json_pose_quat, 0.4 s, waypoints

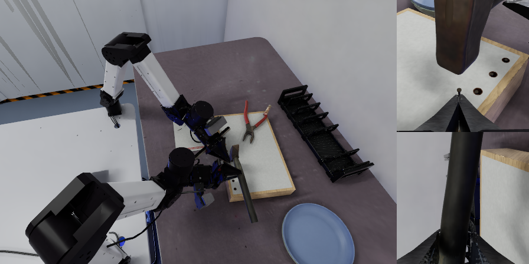R 378 -149 134, 98 -9 -20, -19 10 -98, 21. L 381 -72 72, 48 -79 -37, -85 -52 0, 0. Camera 209 -374 719, 13 55 -82, 97 -23 0
{"right": {"position": [0.378, -0.149, 0.134], "rotation": [0.444, -0.497, 0.593, -0.452], "gripper": 0.021}, "left": {"position": [0.381, -0.072, 0.072], "rotation": [0.275, 0.724, -0.404, 0.487], "gripper": 0.000}}

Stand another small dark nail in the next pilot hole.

{"right": {"position": [0.378, -0.151, 0.128], "gripper": 0.000}, "left": {"position": [0.381, -0.071, 0.060], "rotation": [0.275, 0.724, -0.405, 0.486]}}
